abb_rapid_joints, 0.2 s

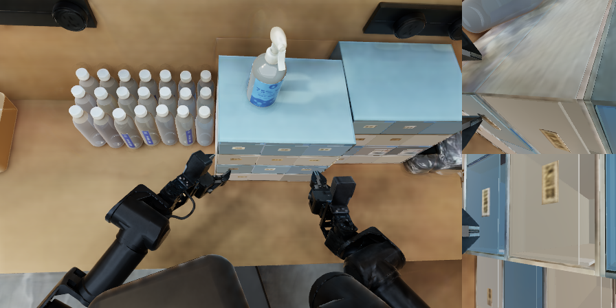R joints 63 -36 -20 -131 -49 7 -26, 278 -432 111, 83 -24 -51, -28 -96 0, 0. L joints -17 11 -51 -105 14 47 -12, 396 -167 111, 38 -77 -51, -89 -45 1, 61. Camera 136 -53 944, 32 -18 -93, -31 -95 7
T_ROB_R: MoveAbsJ [63.3,-36.5,-19.7,-130.8,-49.2,6.6,-26.1], vmax, fine, tool0;
T_ROB_R: g_MoveTo 0.0;
T_ROB_L: MoveAbsJ [-17.4,10.8,-50.7,-104.8,14.1,46.7,-12.4], vmax, fine, tool0;
T_ROB_L: g_MoveTo 60.6;

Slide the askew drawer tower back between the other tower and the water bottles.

T_ROB_R: MoveAbsJ [58.8,-38.5,-19.5,-128.9,-50.9,8.5,-26.7], vmax, fine, tool0;
T_ROB_L: MoveAbsJ [-20.3,8.9,-50.2,-100.2,14.0,45.3,-13.5], vmax, fine, tool0;
T_ROB_L: g_MoveTo 58.8;
